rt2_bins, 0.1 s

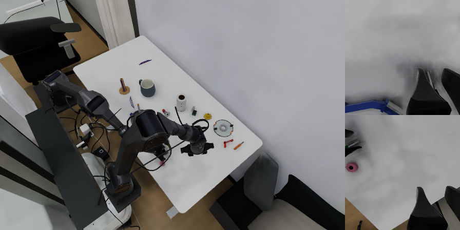R 346 -364 146, 16 3 -99, 84 -52 12, 35. L 264 -216 24, 54 -14 -83, -17 -98 5, 29. Camera -2 -611 1095, 34 43 -84, 78 -62 0

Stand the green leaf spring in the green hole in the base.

0 128 128 128 128 128 128 164 128 128 127 128 128 128 179
